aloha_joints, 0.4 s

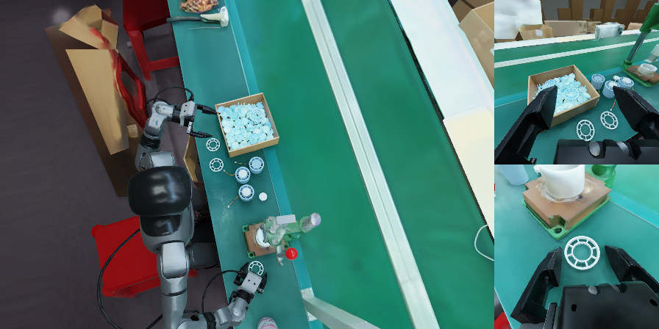R joints 8 -62 20 8 39 -14 38, 213 -215 9, 52 63 -58, 77 -64 -1, 65. L joints 16 20 77 -40 -22 46 -79, 163 286 176, 91 -34 -25, -35 -94 0, 80. Camera 188 -177 1196, 6 28 -96, 98 -20 0
[0.283, 0.345, 1.338, -0.701, -0.391, 0.811, -1.384, 1.00, 0.144, -1.085, 0.341, 0.136, 0.676, -0.245, 0.671, 0.82]

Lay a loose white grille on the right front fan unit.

[0.283, 0.345, 1.338, -0.701, -0.391, 0.811, -1.384, 1.00, 0.143, -1.085, 0.348, 0.139, 0.666, -0.245, 0.673, 0.52]
